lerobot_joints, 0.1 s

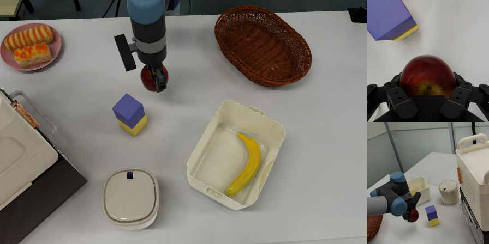R joints -190 -72 104 -121 -90 -302, 577 36 124, -1 1 -100, -92 -38 0, 72. Camera 1063 111 862, -43 1 -90, -2 100 2
{"j1.pos": -189.9, "j2.pos": -72.3, "j3.pos": 103.8, "j4.pos": -121.2, "j5.pos": -89.8, "j6.pos": -302.5, "grip.pos": 84}

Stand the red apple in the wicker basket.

{"j1.pos": -189.9, "j2.pos": -72.8, "j3.pos": 103.6, "j4.pos": -120.7, "j5.pos": -89.8, "j6.pos": -302.5, "grip.pos": 38}
